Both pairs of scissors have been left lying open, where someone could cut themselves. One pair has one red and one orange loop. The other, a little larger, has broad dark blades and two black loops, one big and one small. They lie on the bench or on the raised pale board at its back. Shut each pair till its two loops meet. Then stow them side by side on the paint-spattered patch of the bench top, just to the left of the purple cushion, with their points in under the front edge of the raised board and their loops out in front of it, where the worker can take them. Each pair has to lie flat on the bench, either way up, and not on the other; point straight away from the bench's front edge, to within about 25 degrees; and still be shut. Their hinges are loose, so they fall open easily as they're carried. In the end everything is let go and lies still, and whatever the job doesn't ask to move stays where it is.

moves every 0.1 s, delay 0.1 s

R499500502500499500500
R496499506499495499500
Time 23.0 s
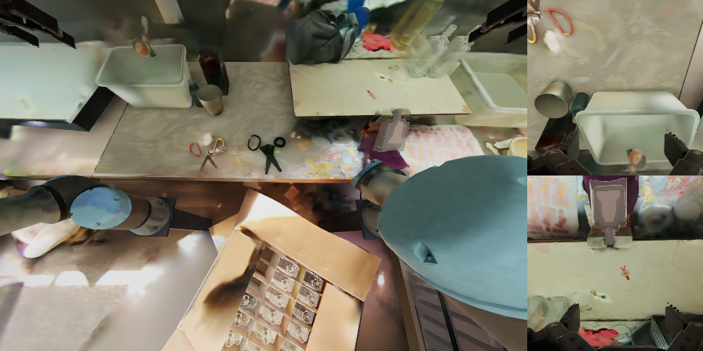C568 R639554358503586550400502503088 L373557366502587550400499505087

R491499513498489497500
R486498521497482495500
R480499529497477494500
R473500537496472493500
R463503543496467492500
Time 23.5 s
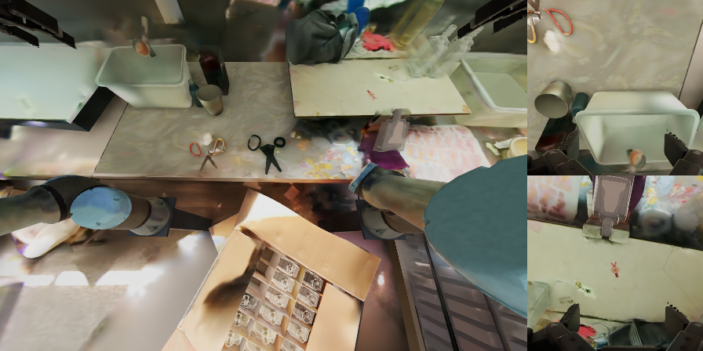C568 R633554366497588547402507479088 L373557366502587550400499505087

R453507549495462490500
R441512553496458490500
R427518556496455489500
R412524555497453489500
R397532552497450488500
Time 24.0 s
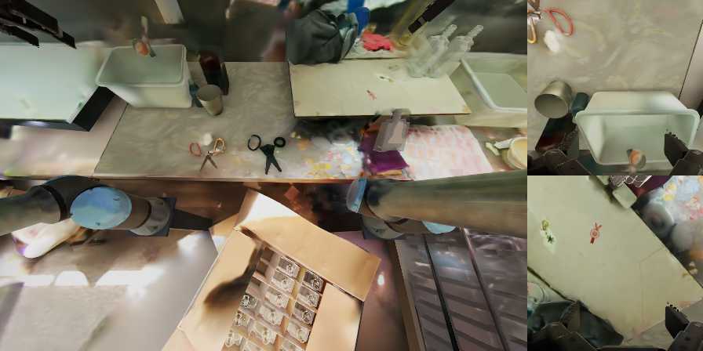C568 R608559389484593534436517425088 L373557366502587550400499505087

R382539545498448487500
R368547534499446487500
R356555520500446488500
R405538508499465493500
R401542497500465493500
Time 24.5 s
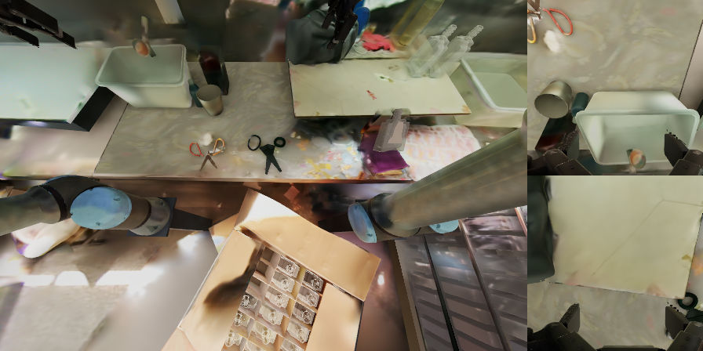C568 R553578406482597517514520403088 L373557366502587550400499505087

R386550484500461492500
R397546484501465493500
R401547473500467493500
R392556459501463493500
R402550462501467494500
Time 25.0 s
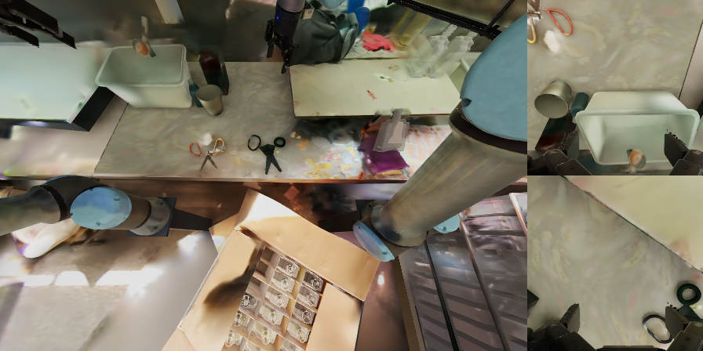C568 R509598400486599508563515424088 L373557366502587550400499505087

R411551453501469495500
R408555441501467494500
R419549446501471495500
R431547444501473495500
R432550436501472495500
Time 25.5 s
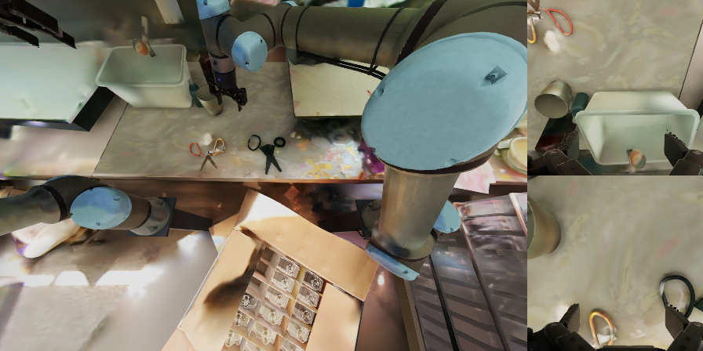C568 R467622377492600504593509464088 L373557366502587550400499505087

R414565411501464494500
R434557420501470495500
R450547432501476496500
R465535449501483497500
R479522468501490498500
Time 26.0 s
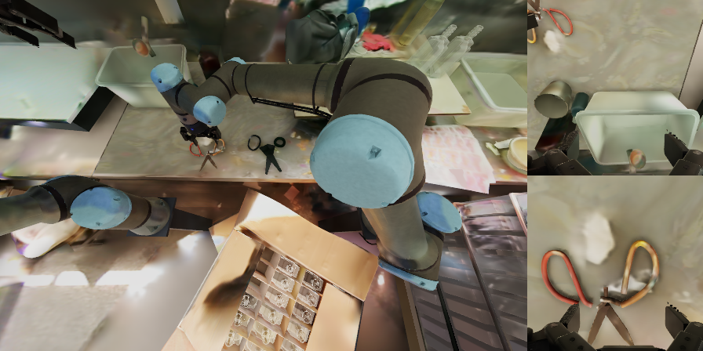C568 R437646345498600503600501508088 L373557366502587550400499505087

R491510486501495499500
R498503497
hold
hold
hold
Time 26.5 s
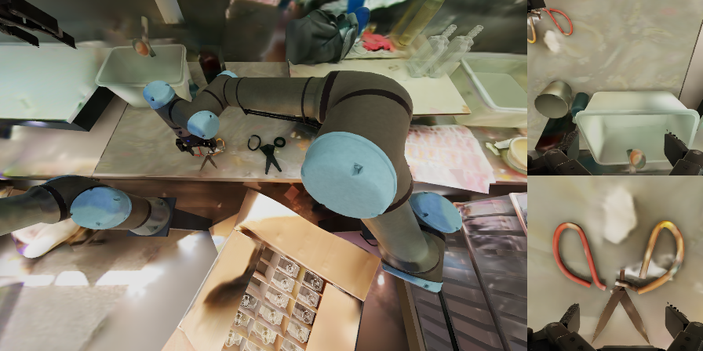C568 R434649339499600504599500515088 L373557366502587550400499505087

hold
R500513498
R501537494500499500500
R502548492
R502533494
R501511498
hold
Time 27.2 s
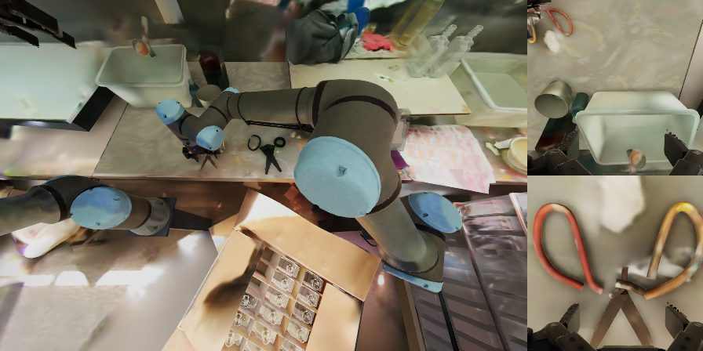C568 R434662338499600504599500516088 L373557366502587550400499505087

hold
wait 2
R500501499499499500473
R500502499499499501473
R500502499499499501473
R500502501500500500488
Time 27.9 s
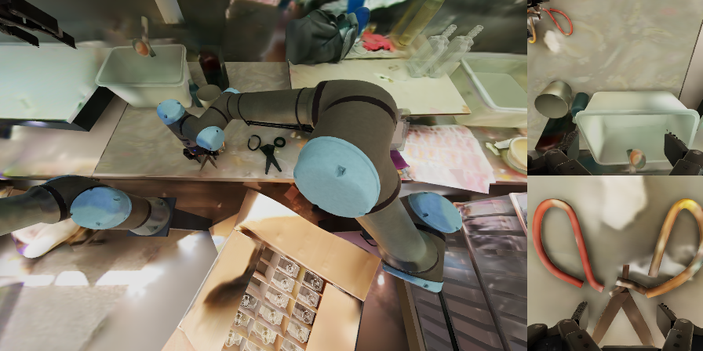C568 R434663337499600503599501517067 L373557366502587550400499505087

hold
R500500501
R500502500
R500502500
R500502500
R500500500
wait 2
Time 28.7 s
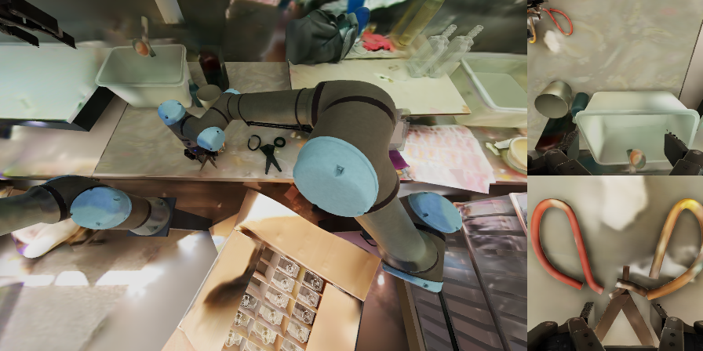C568 R434663337499600503599501517061 L373557366502587550400499505087

R500499500
R500498500
hold
R499498501500500500491
R499498501500500500491
R499497501500500500480
R500498500500500500488
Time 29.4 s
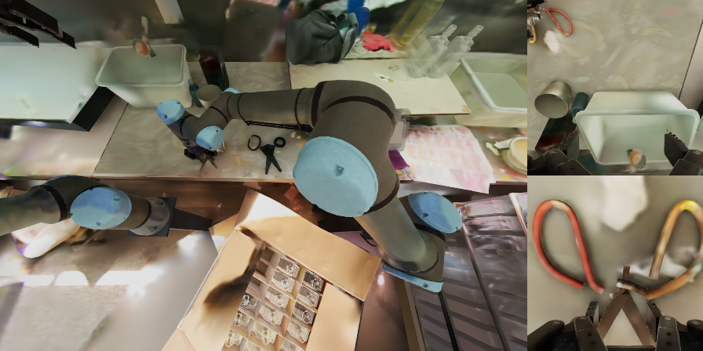C568 R434663337499600503599500517052 L373557366502587550400499505087

R500497500500500500475
R500498500500500500485
R500495500500500500472
R501496500500500500485
R501497500500500500483
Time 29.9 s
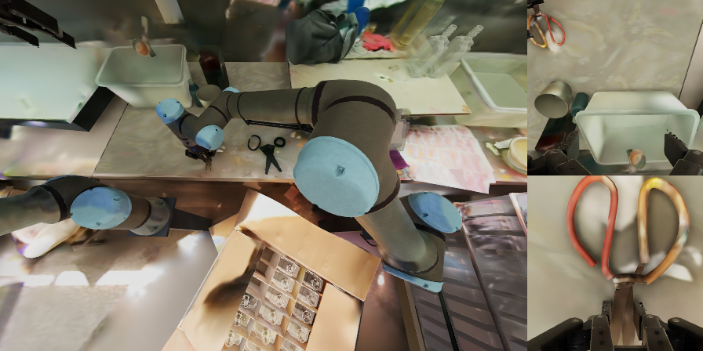C568 R434662337500600502599500517024 L373557366502587550400499505087

R500497500501500501489
R499496500501500501489
R499497500500500501489
R499497501
R499497501
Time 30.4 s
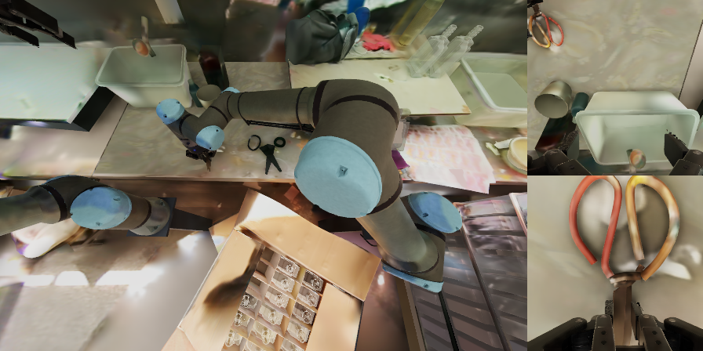C568 R434662337499600503599500517021 L373557366502587550400499505087

R500498501
hold
hold
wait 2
R500502500494500498490
R500503500487500497490
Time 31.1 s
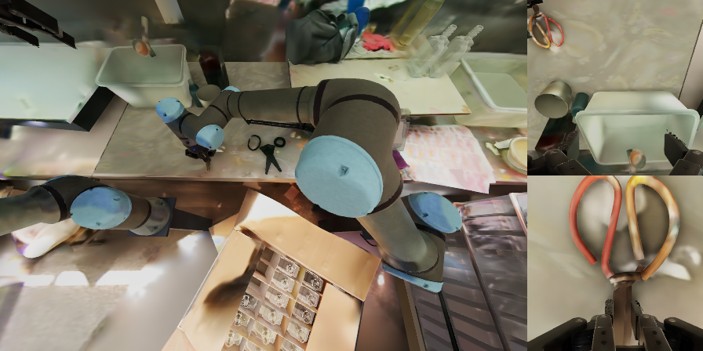C568 R434661337499600502599501517021 L373557366502587550400499505087

R500502501482500496490
R501502500482500497490
R501501501482500497490
R501502501482500496490
R500502501488500497490
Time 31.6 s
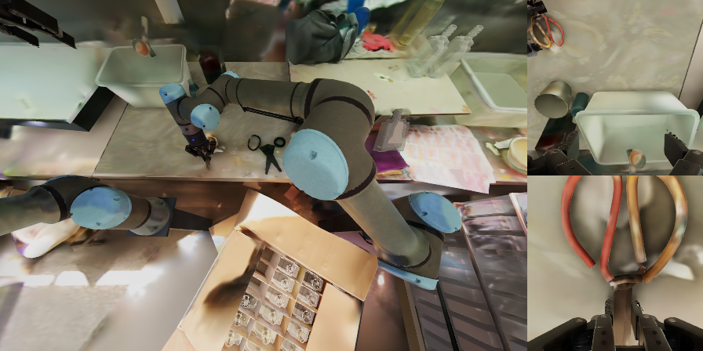C568 R434660337503597476599501517021 L373557366502587550400499505087

R500501500495500499490
R501496499
R501490499
R500477500
R500468501
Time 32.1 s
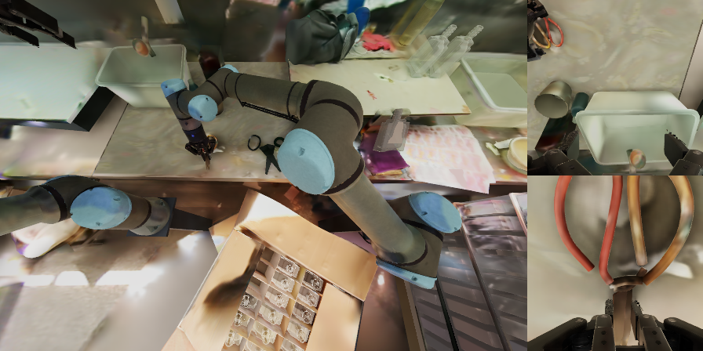C568 R434658337505595469599501517021 L373557366502587550400499505087

R500475501
R500489500
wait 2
R502498502
R507494508500504499490
R515486517501509499490
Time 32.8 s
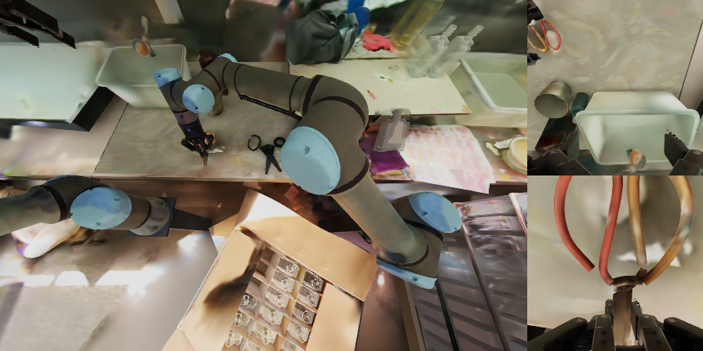C568 R434651338504595469599501516021 L373557366502587550400499505087

R525479526502514499490
R534473533502518499490
R544469538502522499490
R554465541502526499490
R563463540503529499490
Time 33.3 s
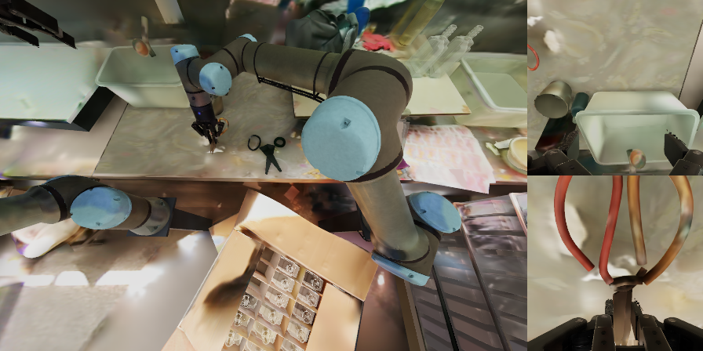C568 R449640350498596471600499491021 L373557366502587550400499505087

R572462538503532498490
R579463533503534498490
R586466527502536499490
R591470519502538499490
R594475510502539500490
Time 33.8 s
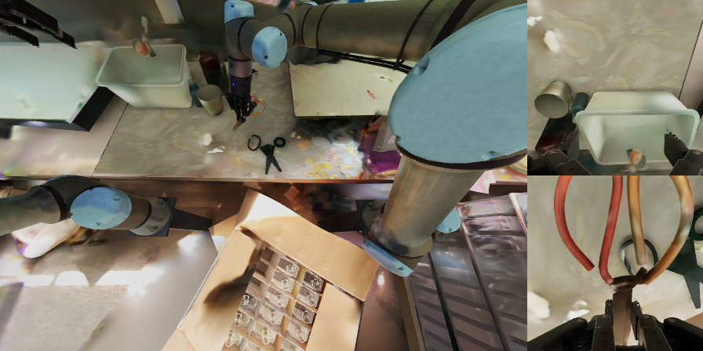C568 R483623365487597479581498442021 L373557366502587550400499505087

R594480501502539500490
R593487493501539500490
R589493485501540500490
R584500478501539501490
R578506472501538501490
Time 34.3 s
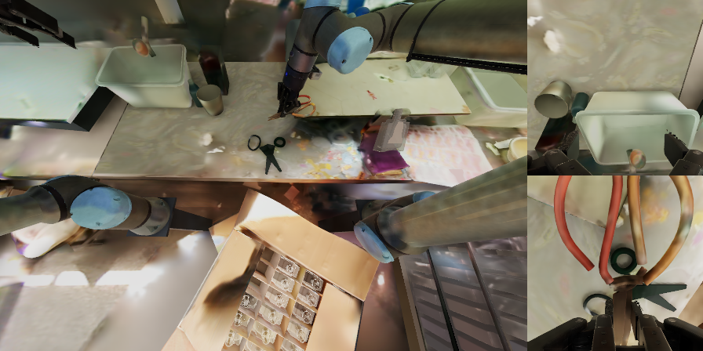C568 R525616362478597493532500405021 L373557366502587550400499505087

R570512469500536502490
R562517467500534502490
R554521466500531502490
R545522467500528502490
R537522470500525502490
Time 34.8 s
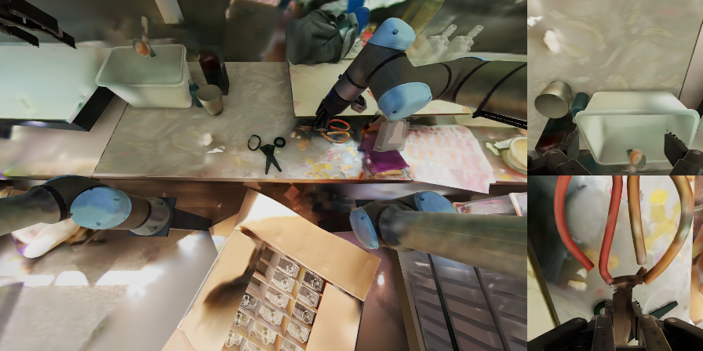C568 R554623347475597506479501402021 L373557366502587550400499505087

R530521475501522502490
R523519479500518502490
R516515485500513502490
R510509490500508501490
R504504496
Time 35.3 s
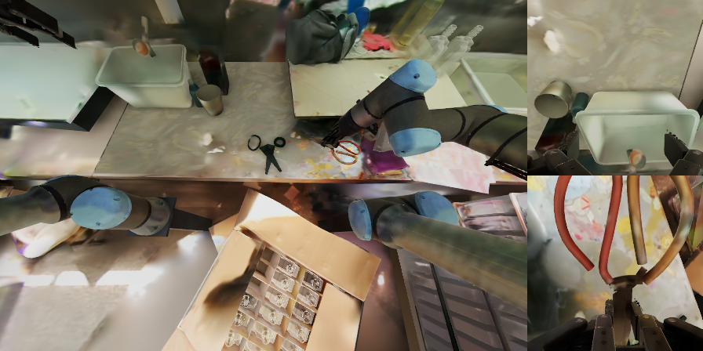C568 R566631337475596514451500413021 L373557366502587550400499505087

hold
hold
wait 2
R502503504499502500490
R509508514499508499490
R520516527499518499490
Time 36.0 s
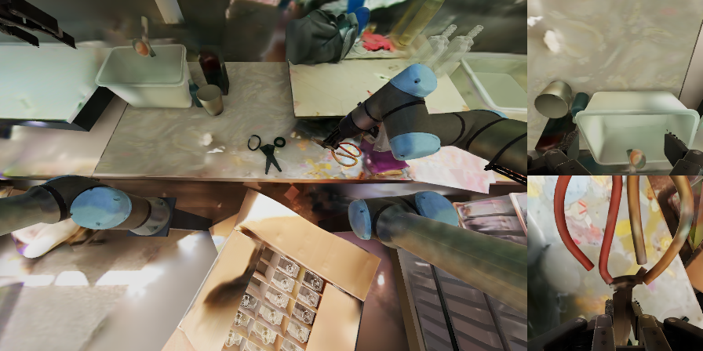C568 R567632337476596515448500414021 L373557366502587550400499505087

R531524539499527499490
R541532544498535499490
R548537546498539499490
R553539542499541499490
R555539537500540500490
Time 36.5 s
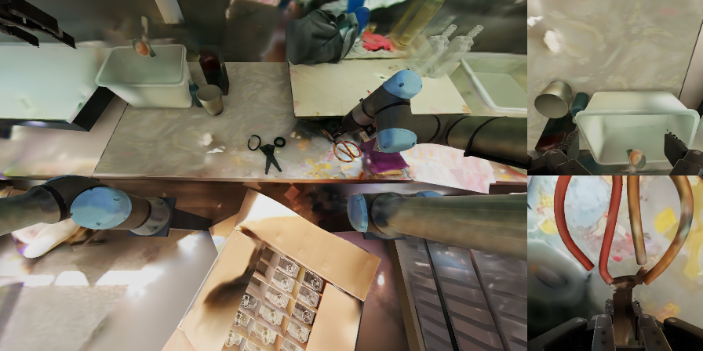C568 R583644355487597522415500448021 L373557366502587550400499505087

R553536529501538500490
R547532522501533500490
R537525514501526500490
R524516508501516501490
R511507503500508501490
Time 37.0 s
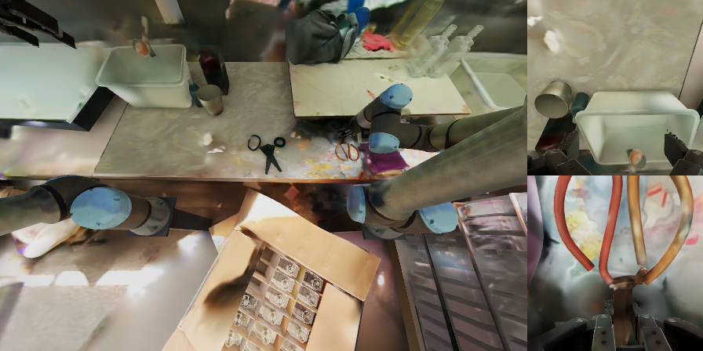C568 R604659366500596527400500497021 L373557366502587550400499505087

R503502500
hold
hold
hold
R499501500501499499490
R499503500
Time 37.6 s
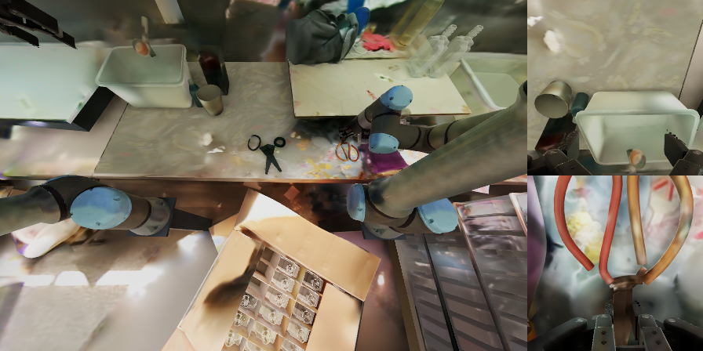C568 R606660366500596527400500502021 L373557366502587550400499505087

R499503500501499499514
R500502500500500500507
R500500500500500500522
R500500499499500500514
R500494497500500500518
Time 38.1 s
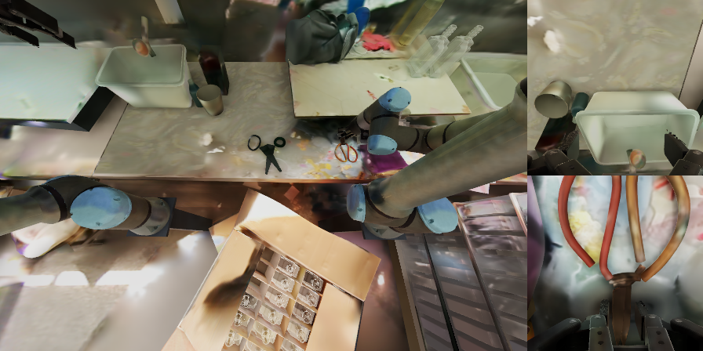C568 R606660366501596528400501501035 L373557366502587550400499505087

R500489495500500500509
R491474482500500500528
R483463470500500500523
R477454462500500500540
R477455462500500500529
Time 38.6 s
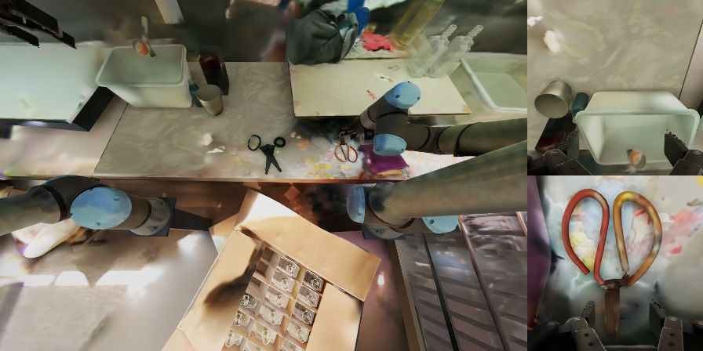C568 R602650359501596528400501501065 L373557366502587550400499505087

R477455462500500500518
R477453463501500500507
R478454463
R477454463
R485471476
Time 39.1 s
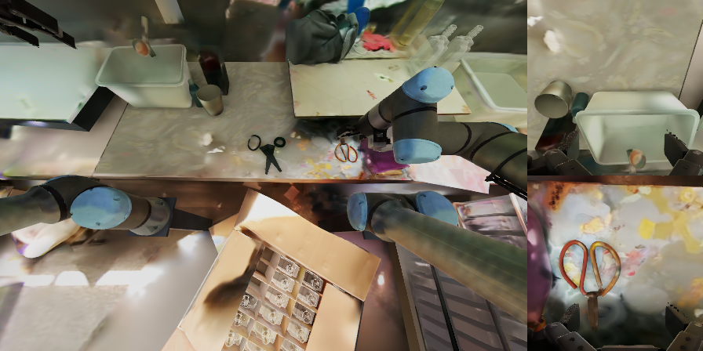C568 R591630342501596528400501501088 L373557366502587550400499505087

R493487490
hold
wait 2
R499500501499498500500
R497499502499495499500
R494498503499491498500
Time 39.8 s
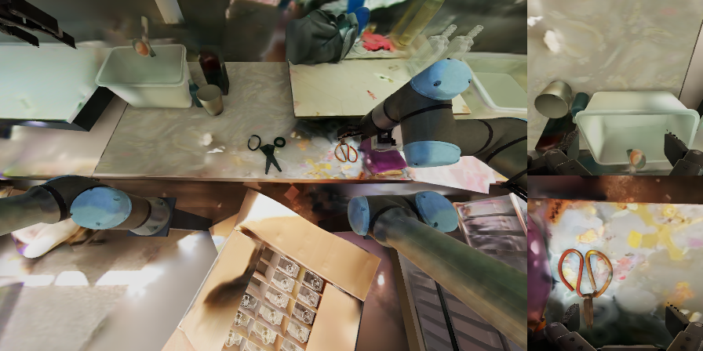C568 R588625338501596528400501500088 L373557366502587550400499505087

R492498504499487497500
R490497506498484497500
R489497507498481496500
R486497507498479496500
R484498507498477495500
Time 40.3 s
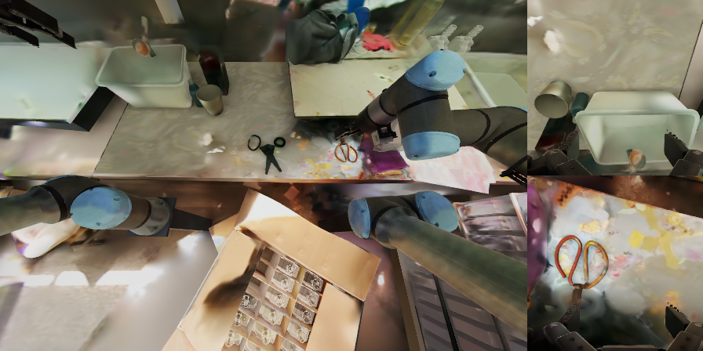C568 R584624340499597525403505477088 L373557366502587550400499505087

R482498508498474495500
R481499509498472495500
R479499510498470495500
R477500510498469494500
R474500510498467494500
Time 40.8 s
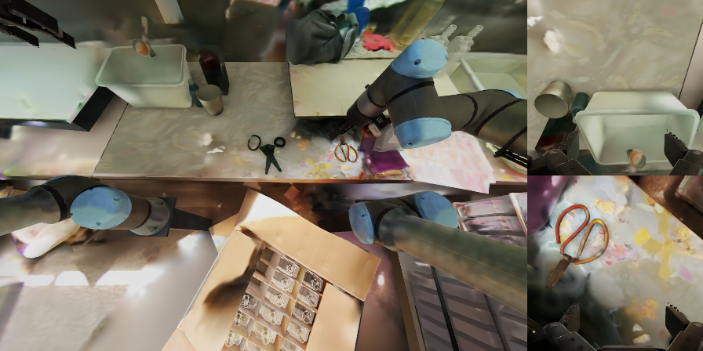C568 R576623344497598521422511439088 L373557366502587550400499505087

R473502509498465494500
R472502510498464495500
R470505508498463495500
R469505509498463495500
R467507507498462494500
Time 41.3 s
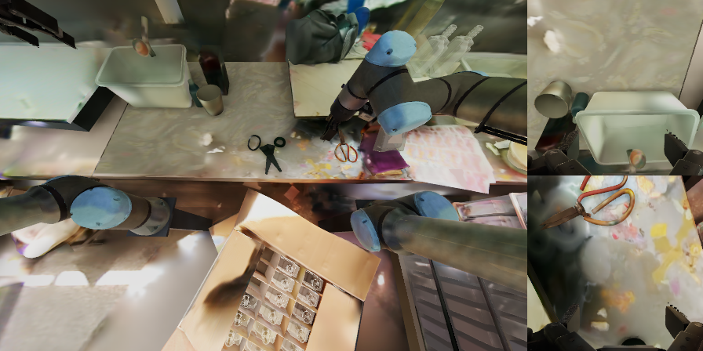C568 R564625348496599516467513406088 L373557366502587550400499505087

R466508507498462495500
R465510505498461495500
R465511505498461496500
R464512503498461496500
R464513502498462496500
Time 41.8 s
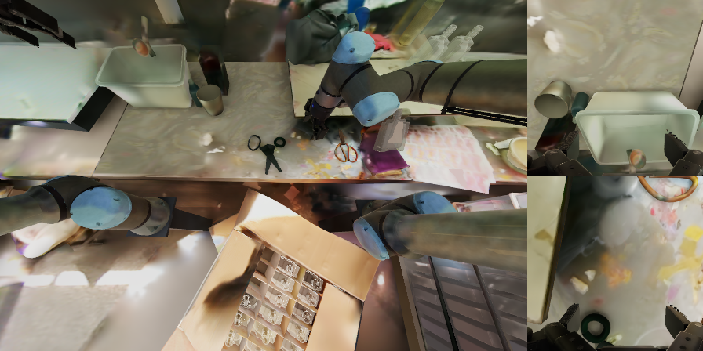C568 R549629351496599509528510405088 L373557366502587550400499505087

R463514500498463497500
R464515499498463497500
R465516498498464497500
R465516497498465497500
R467517496498467498500
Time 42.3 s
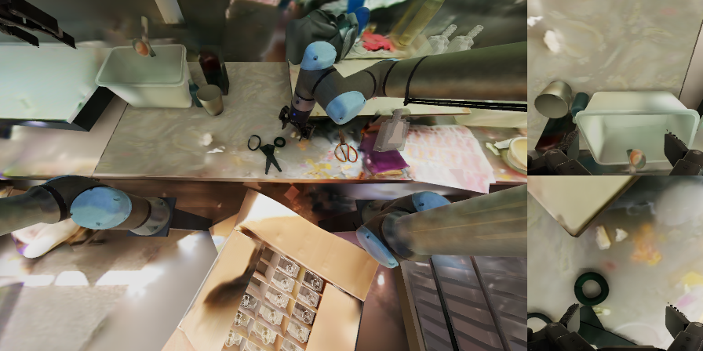C568 R533636351497600504577505436088 L373557366502587550400499505087

R468517494497468498500
R470517494498470499500
R471516493498472499500
R474515493498474499500
R476514493498476499500
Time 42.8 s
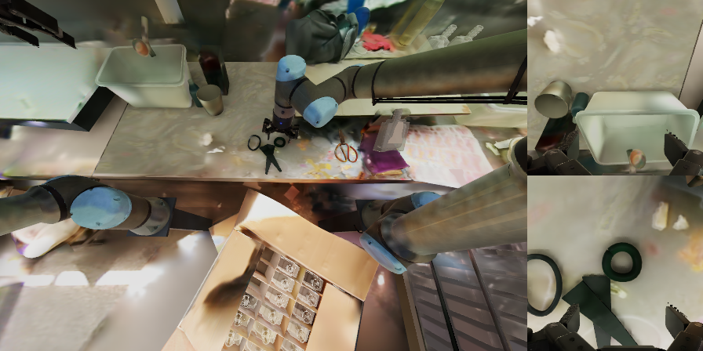C568 R519643349499600499598501479088 L373557366502587550400499505087

R479514493498479499500
R482512493499482500500
R484510494499485500500
R488508495499488500500
R490506497499491500500
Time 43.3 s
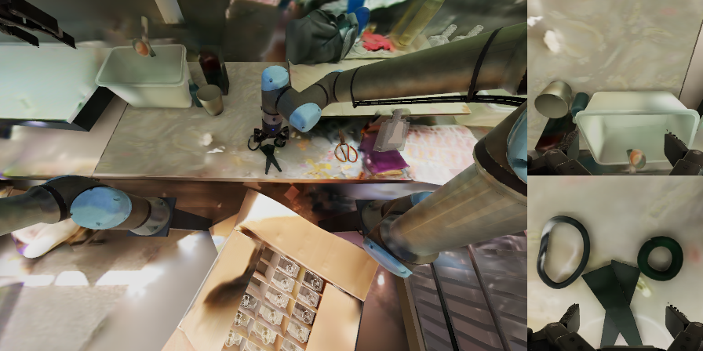C568 R510649346500600497600500508088 L373557366502587550400499505087

R494504498500495500500
R497502499
hold
hold
hold
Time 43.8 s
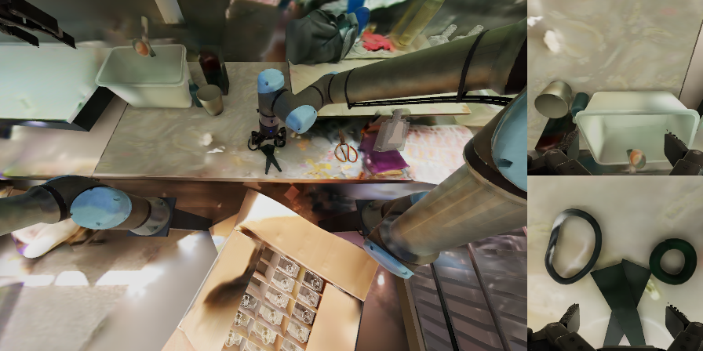C568 R508650346500600497599500515088 L373557366502587550400499505087

hold
R501513499
R503538498500498500500
R504548497
R503532498
R501509500
hold
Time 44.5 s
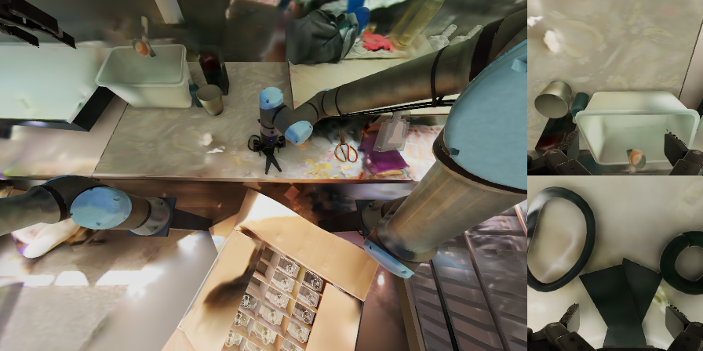C568 R509663344500600497599500516088 L373557366502587550400499505087

hold
hold
R500500501500500500486
R500500501499499500486
R500501501499499500487
R500502500
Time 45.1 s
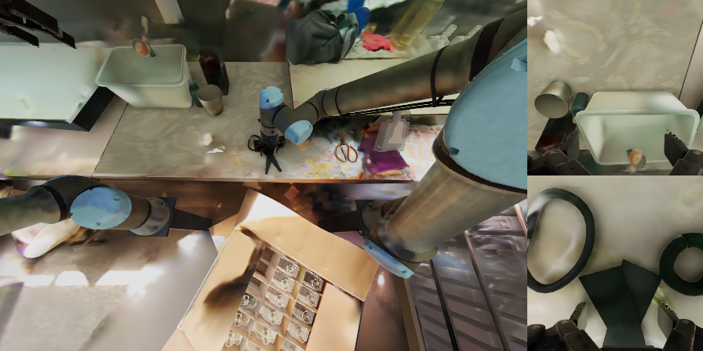C568 R509663345500600496599500517075 L373557366502587550400499505087

R500503500
R500503500
R500503500
R500502499
R500503499
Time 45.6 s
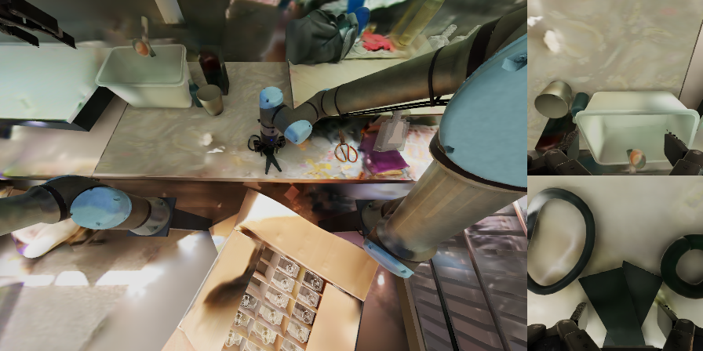C568 R509664345500600496599500517075 L373557366502587550400499505087

R500503499
R500503499
R500503499
R500500500
hold
R500499499
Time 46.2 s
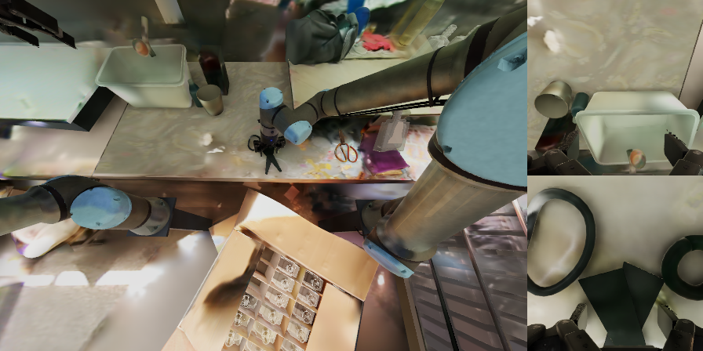C568 R509664345500600496599500517075 L373557366502587550400499505087

hold
R500497500500500500492
R500494501500500500492
R500493501500500500482
R499495500500500500489
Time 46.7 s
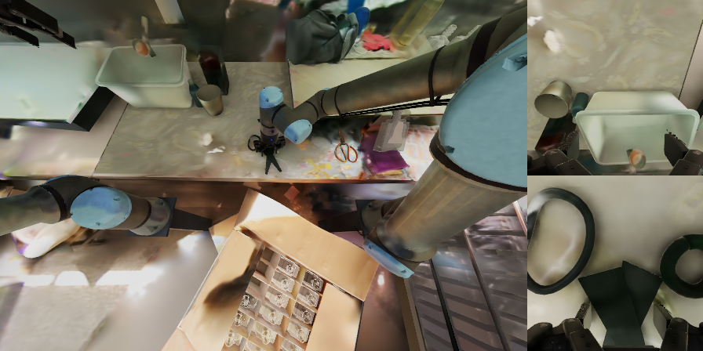C568 R509663345501600496599500517067 L373557366502587550400499505087

R499497500501500500477
R500498499501500500486
R500498499500500501473
R500500498500500501485
R499500499500500500479
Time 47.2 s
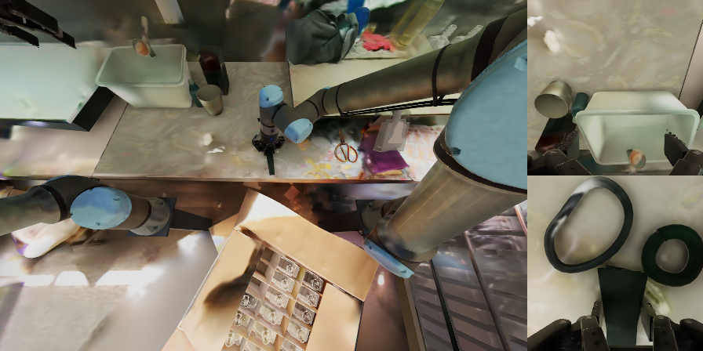C568 R509662345500600496599500517041 L373557366502587550400499505087

R500500500500500500484
R500500499500500500484
R500500500500500500484
hold
hold
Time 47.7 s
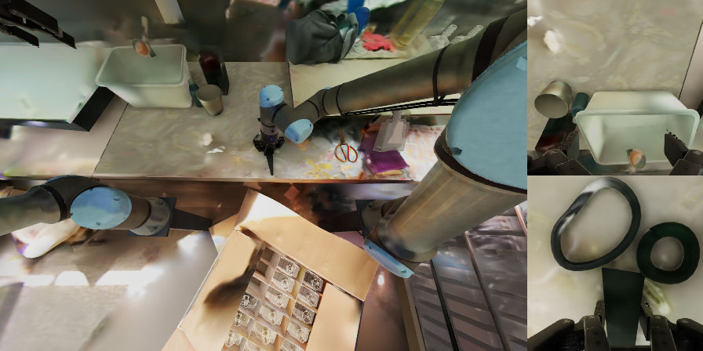C568 R509662345500600497599500517039 L373557366502587550400499505087

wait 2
R500494500
R500488500
R505476488
R509468476
R513463466
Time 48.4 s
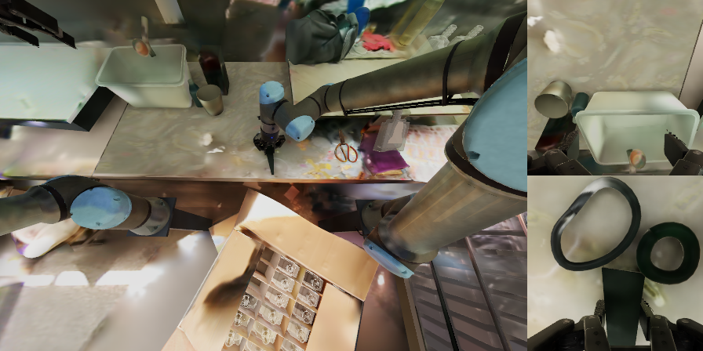C568 R510657343501600496599500517039 L373557366502587550400499505087

R513463467
R509476479
R504489491
hold
hold
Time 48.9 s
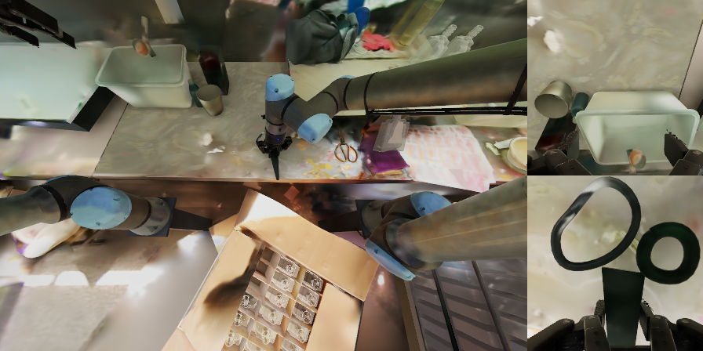C568 R514646333501600497599500517039 L373557366502587550400499505087

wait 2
R502501501500502500490
R503501502500505500490
R505502504500509500490
R506501505500512500490
R508502507500514500490
R510502508501517500490
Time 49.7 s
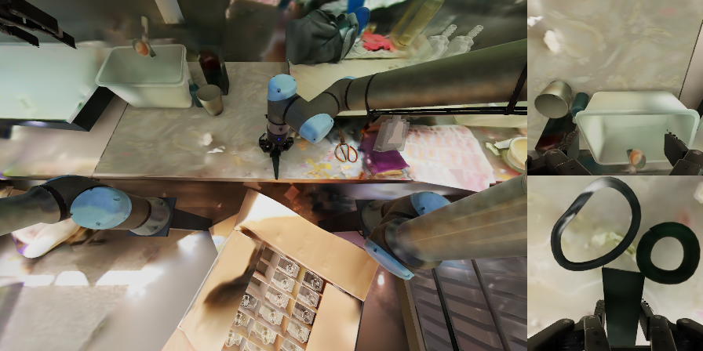C568 R516647334501600496600500506039 L373557366502587550400499505087

R511503509501519500490
R513503509501522500490
R514503510500523499490
R515503511501526499490
R516504511501527499490
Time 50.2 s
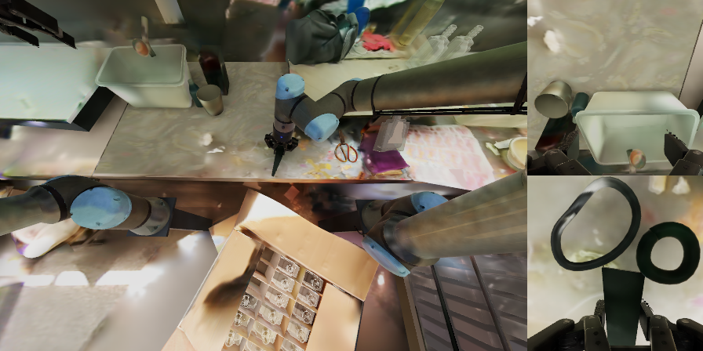C568 R521649338500600497596499473039 L373557366502587550400499505087

R517505511501529500490
R518504512501530500490
R519504512501532500490
R520504511501533499490
R521505511501534500490
